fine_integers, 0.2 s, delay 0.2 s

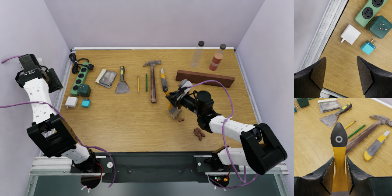R 307 -76 154, 64 76 -12, 76 -65 -1, 20. L 316 491 193, 48 28 -83, 51 -86 0, 57. Camera -163 35 942, 50 0 -87, -1 -100 0
30716,-7559,15380,-18214,-8256,-16096,2035,31640,49104,19271,-27666,-7536,-8457,5664

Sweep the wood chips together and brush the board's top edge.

31042,-7287,16449,-17960,-8238,-16288,0,31655,49110,19290,-27665,-7530,-8465,5650
